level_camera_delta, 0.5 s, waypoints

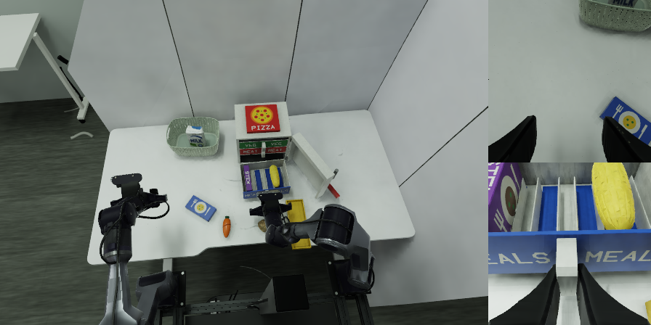R 69 992 390, -9 59 81, 99 -1 12, 12. L -316 800 328, -5 81 58, 99 -2 11, 51. Camera 1038, -2 88 48, 100 2 0

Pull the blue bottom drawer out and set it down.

R497432472505489503488 L459490488497477501499
